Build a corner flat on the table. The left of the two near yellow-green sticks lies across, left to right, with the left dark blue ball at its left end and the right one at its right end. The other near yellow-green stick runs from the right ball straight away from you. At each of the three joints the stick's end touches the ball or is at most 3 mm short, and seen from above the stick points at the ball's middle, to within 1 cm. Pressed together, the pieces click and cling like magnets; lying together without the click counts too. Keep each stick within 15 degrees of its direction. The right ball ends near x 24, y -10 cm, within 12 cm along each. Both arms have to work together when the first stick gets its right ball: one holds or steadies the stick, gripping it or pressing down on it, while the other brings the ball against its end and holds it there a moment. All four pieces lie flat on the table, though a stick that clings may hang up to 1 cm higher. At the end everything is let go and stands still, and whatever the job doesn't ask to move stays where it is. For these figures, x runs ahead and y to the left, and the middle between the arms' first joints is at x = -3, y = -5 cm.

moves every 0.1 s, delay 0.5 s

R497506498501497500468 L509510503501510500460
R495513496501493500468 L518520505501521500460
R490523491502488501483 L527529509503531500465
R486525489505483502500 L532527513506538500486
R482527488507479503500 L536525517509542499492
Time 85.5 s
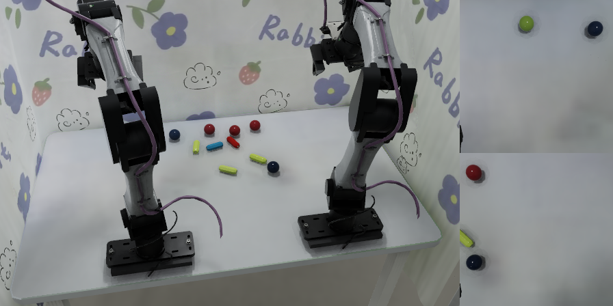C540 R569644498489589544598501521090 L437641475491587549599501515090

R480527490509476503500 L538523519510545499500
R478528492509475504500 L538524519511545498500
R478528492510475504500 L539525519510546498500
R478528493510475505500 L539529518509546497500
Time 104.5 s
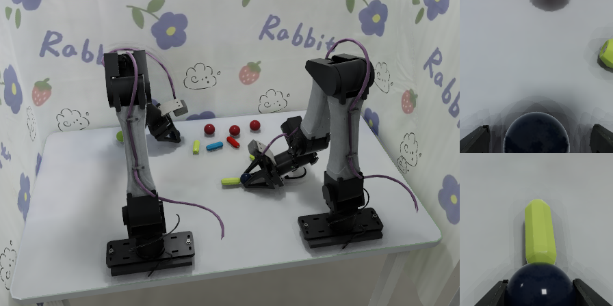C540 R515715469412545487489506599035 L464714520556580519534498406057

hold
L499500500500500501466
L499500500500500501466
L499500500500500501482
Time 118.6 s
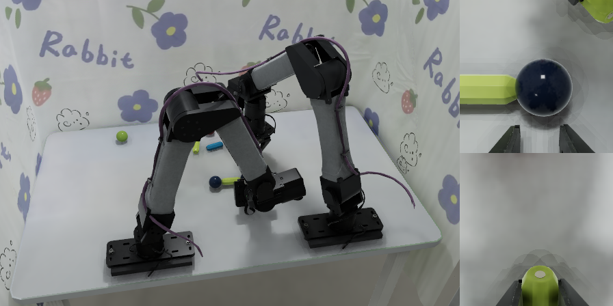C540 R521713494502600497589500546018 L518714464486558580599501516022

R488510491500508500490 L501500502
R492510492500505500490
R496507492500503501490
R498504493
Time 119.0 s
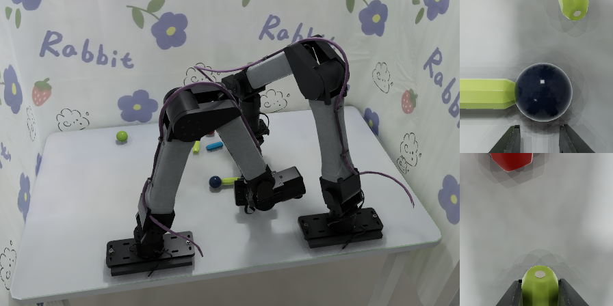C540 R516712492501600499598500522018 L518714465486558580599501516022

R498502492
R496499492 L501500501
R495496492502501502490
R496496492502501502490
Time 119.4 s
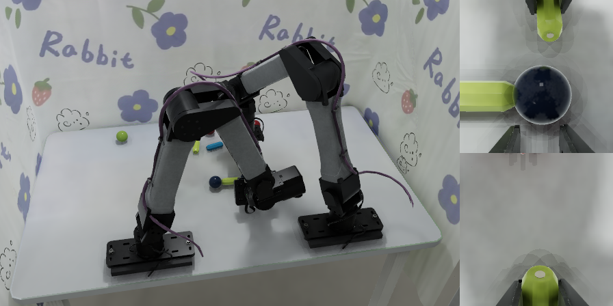C540 R515715489502600498598499518018 L518714465486558580599501516022

R497496492
R497496494
R498495496
R498495496
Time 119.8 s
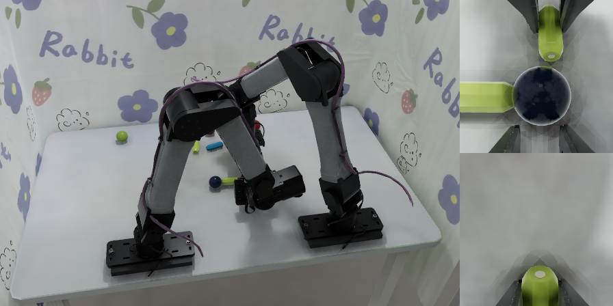C540 R515717487502600498599498517018 L518714465486558580599501516022

R498495496
R498495496
R498496497
R498496499
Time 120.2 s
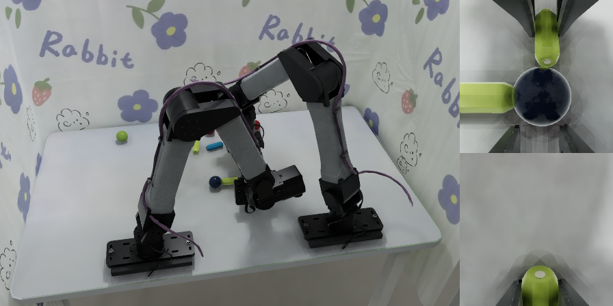C540 R515717487502600499599498516018 L518714465486558580599501516022

R498496501
R499496502
R499496502
R500497502
R500499501
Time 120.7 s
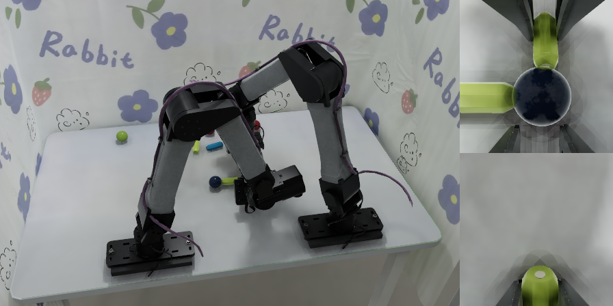C540 R515717485502600498599498516018 L518714465486558580599501516022

hold
hold
R500500498 L500501501
R499500495 L499501502
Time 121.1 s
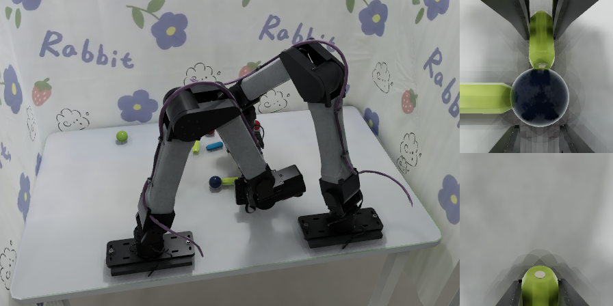C540 R514716485501600499599499516018 L518714465486558580599501516022

R499500493 L499501502
R500501491 L499501502
R502502491 L499501502
R503503492 L499501503
R503503491 L499501503
R504504489 L498501504
R504504486 L498500505
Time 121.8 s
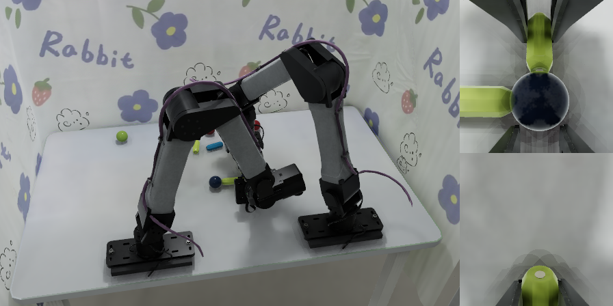C540 R514715484501600499599499516018 L518714466486558580599501516022

R505505484 L498500505
R506506482496499498490 L498500506
R507506479495499498490 L498499507
R507507477494499498490 L497499507
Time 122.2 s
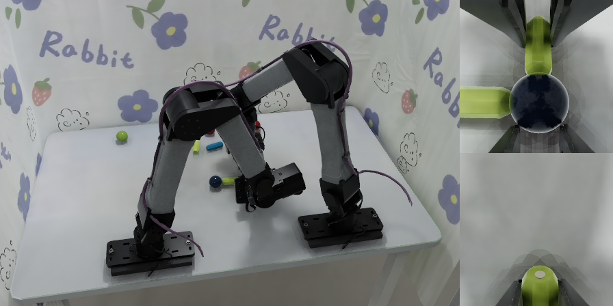C540 R514715484499600502599500516018 L518714466486559580599502516022

R500500500500500500490 L500500500500500500500
R500500500500500500490
hold
hold
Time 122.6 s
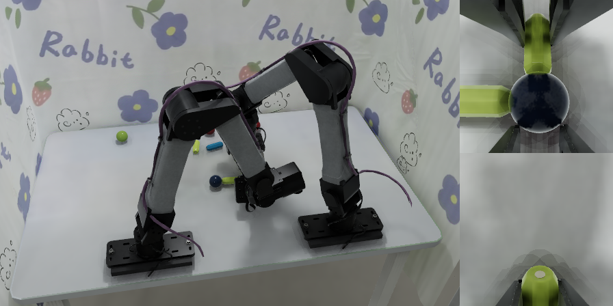C540 R514715484498600506599501515018 L518714466487559580599503515022

R499501502 L500500498
R499501504 L501500496
R498500507 L501500493
R497501507 L500500493
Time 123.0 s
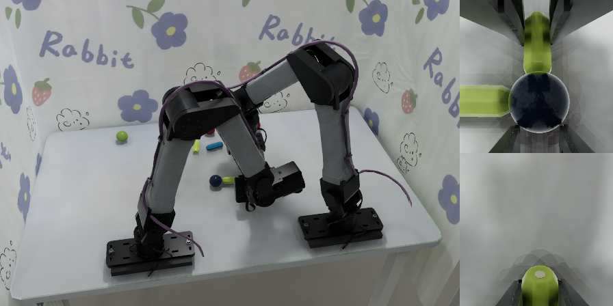C540 R514715484498600507599501515018 L518714467487559579599503515022

R497502507 L499500495
R499504506 L499500496
R500505504 L500500497
R499506504 L500500497
R499506504 L500500497
R498506504 L500500497
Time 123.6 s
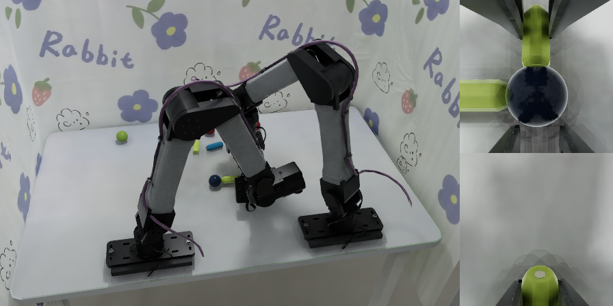C540 R514713485497600507599502515018 L518714466486559579599502516022

R499505504
R499503503
R499501503
R498500502
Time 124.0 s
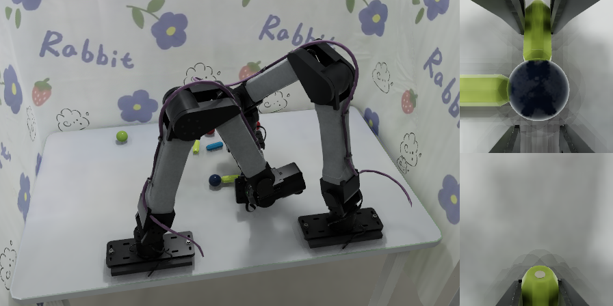C540 R514714485497600506599502515018 L518714465486560579599502516022

R498500502
hold
hold
hold
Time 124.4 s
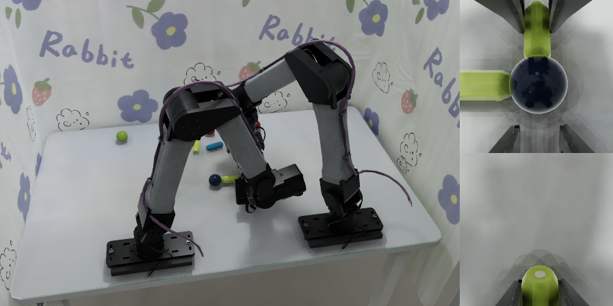C540 R514715485498600505599501516018 L518714465486560579599502516022

hold
hold
R500500500500500500525 L501497495
R500500500500500500525 L502495490
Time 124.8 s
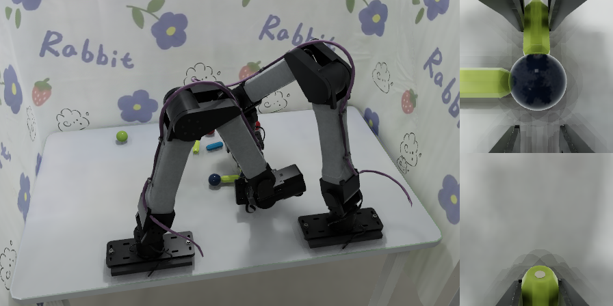C540 R513715486498600506599501516018 L518714465486559579599502516022

R500500500500500500518 L501492486
L498490486
R500490502 L493484487
R500479504 L490477487
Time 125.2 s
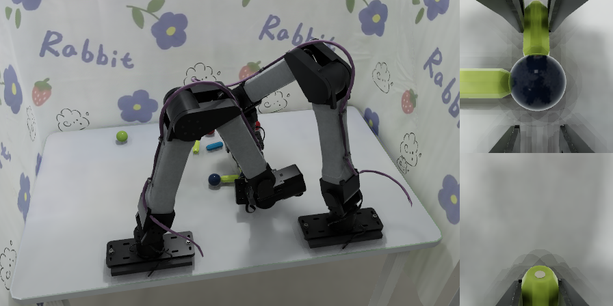C540 R513715486497600506599502516032 L518714464486559579599503515022

R500467505 L486468487
R502460504500499498500 L483464486
R505451499 L479465486
R507443496 L476468486
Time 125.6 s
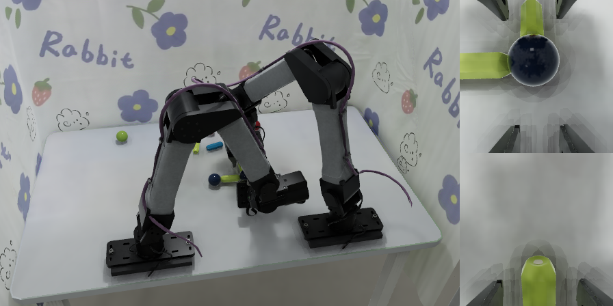C540 R513714486497600506599502516041 L519712460486559579599504514022

R510450493 L479478489499499503500
R511463492 L483486493499499503500
R513478490498499496500 L487492495
R512485491498499496500 L490493496
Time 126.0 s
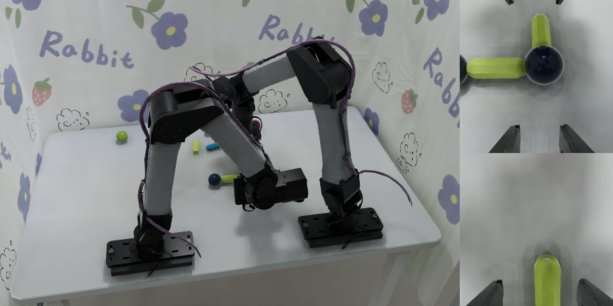C540 R511706489497600506599502516041 L517703456488559580599500514022

R509484494 L492492497
R506483496 L493491497
R505482497 L494491498
R505485497 L495493498
